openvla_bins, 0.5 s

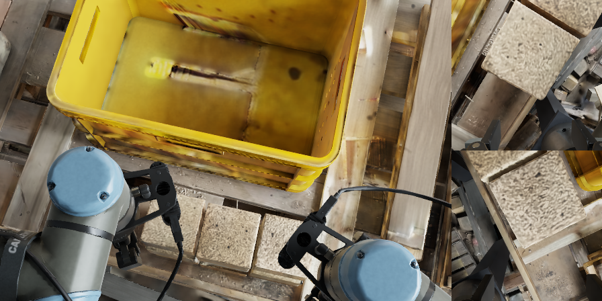R 161 198 855, 0 21 98, 63 -76 16, 88. L -157 126 868, 0 32 95, 31 90 -30, 71. Camera 1151, 0 -28 -96

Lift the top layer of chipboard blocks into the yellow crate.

118 137 164 128 128 128 255 132 139 163 128 128 128 208
